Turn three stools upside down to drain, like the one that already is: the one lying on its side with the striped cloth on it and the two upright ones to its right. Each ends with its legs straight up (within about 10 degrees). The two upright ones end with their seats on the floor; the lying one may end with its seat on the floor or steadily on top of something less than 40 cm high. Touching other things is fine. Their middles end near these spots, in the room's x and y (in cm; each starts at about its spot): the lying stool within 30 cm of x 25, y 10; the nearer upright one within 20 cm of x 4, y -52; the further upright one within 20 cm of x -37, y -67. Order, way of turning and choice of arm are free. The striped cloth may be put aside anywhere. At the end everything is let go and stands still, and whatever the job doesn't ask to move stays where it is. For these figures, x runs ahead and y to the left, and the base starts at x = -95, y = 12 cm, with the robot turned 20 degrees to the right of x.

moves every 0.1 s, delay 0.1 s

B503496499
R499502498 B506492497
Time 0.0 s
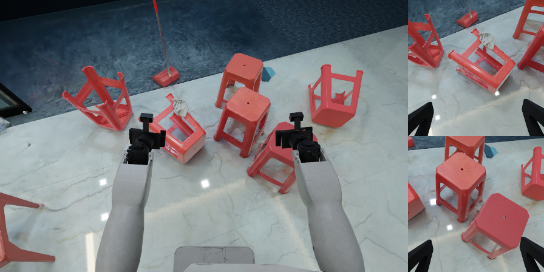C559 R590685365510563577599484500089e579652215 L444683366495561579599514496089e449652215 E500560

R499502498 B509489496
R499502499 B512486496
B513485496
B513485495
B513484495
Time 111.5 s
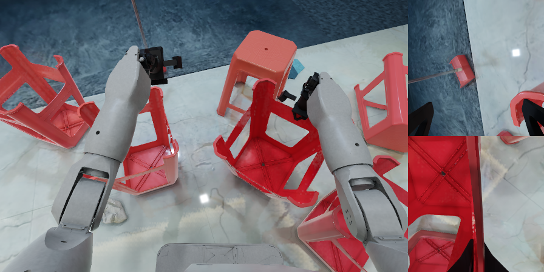C560 R601686378502600501558497582005e594630269 L456647414511574566510565425089e435626272 E500560

R491502487493500506495
R494502492496500503495
R497502494497500502495
R498502496
R498502497
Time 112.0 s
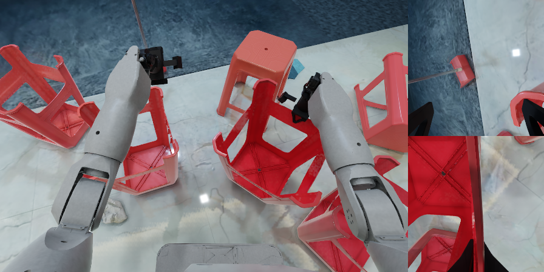C560 R599686374497600496558505581005e595629269 L456647414511574566510565425089e435626272 E500560

R499501497
hold
hold
hold
R500516501499500501495
R501531501
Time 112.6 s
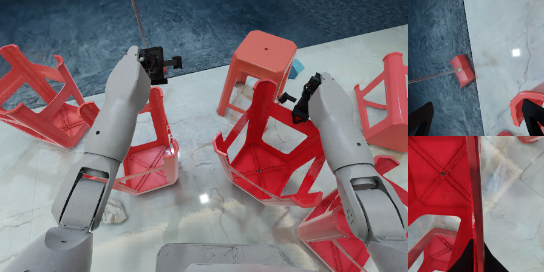C560 R599687374496600494558507581005e595629269 L456647414511574566510565425089e435626272 E500560

R501533502498500501495
R498531500498500502495
R494525501497500504495
R493520503499500504495
R495516504e497494510
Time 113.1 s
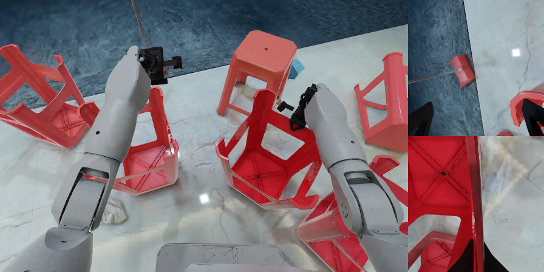C560 R601702373494599491558511580005e591627273 L456647414511574566510565425089e435626272 E500560

R497509504e501496506
R499508501499500501495
R501508500
R501509501
R500509502499500501495
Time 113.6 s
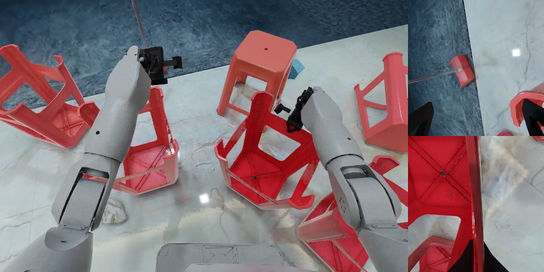C560 R600707374493599491558512581005e590626275 L456647414511574566509565425089e435626272 E500560

R499508501
R497508501
R496509501
R496508500
R495507499
